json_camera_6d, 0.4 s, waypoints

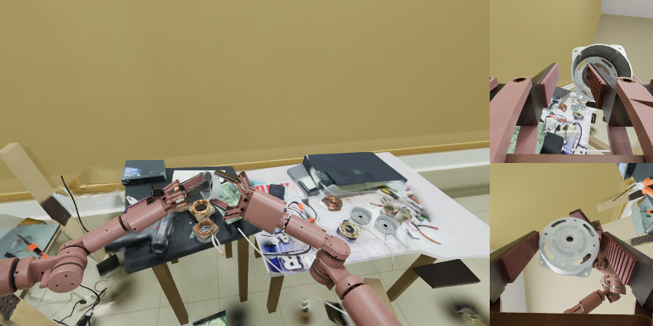R -82 59 604, -88 -40 24, -30 88 37, 72. L -118 51 621, 84 -47 26, 44 34 -83, 35. Base. Camera 700, 0 -77 -63
{"right": {"position": [-0.082, 0.059, 0.604], "rotation": [0.359, -0.253, 0.898, -0.299, 0.881, 0.368], "gripper": 0.072}, "left": {"position": [-0.118, 0.051, 0.621], "rotation": [-0.303, -0.812, -0.498, 0.444, 0.342, -0.828], "gripper": 0.035}, "base": [0.000, 0.000, 0.000]}

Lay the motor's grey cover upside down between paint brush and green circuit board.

{"right": {"position": [-0.082, 0.059, 0.604], "rotation": [0.359, -0.253, 0.898, -0.299, 0.881, 0.368], "gripper": 0.032}, "left": {"position": [-0.111, 0.046, 0.622], "rotation": [-0.305, -0.812, -0.497, 0.443, 0.341, -0.829], "gripper": 0.033}, "base": [0.000, 0.000, 0.000]}
